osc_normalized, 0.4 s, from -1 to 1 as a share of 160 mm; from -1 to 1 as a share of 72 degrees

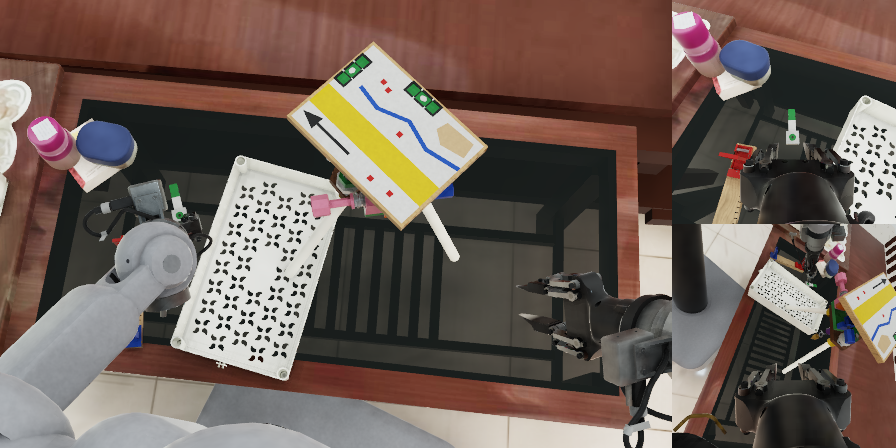R 367 -136 316, 10 53 -84, 74 53 42, 34. L 323 377 43, 34 30 -89, 65 -76 -1, 39. Camera 120 -5 1193, 26 12 -96, 43 -90 0

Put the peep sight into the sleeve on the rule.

[0.000, 0.000, 0.000, 0.000, 0.000, 0.000, 0.23, 0.046, 0.027, -0.094, 0.000, 0.000, 0.000, 0.09]
